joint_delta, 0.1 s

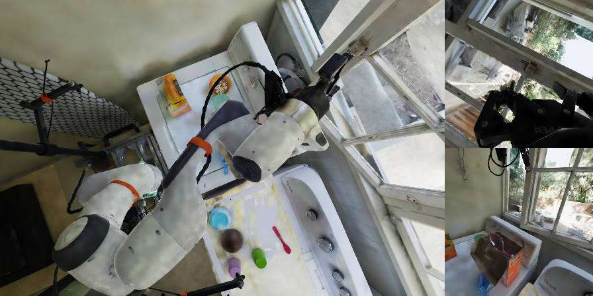R joints -98 33 105 -119 -23 184 53, 708 10 673, 91 34 -23, 5 47 88, 88. Camera 358 -79 1171, 3 7 -100, 92 -40 0

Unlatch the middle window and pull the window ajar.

R470525533481487483493501
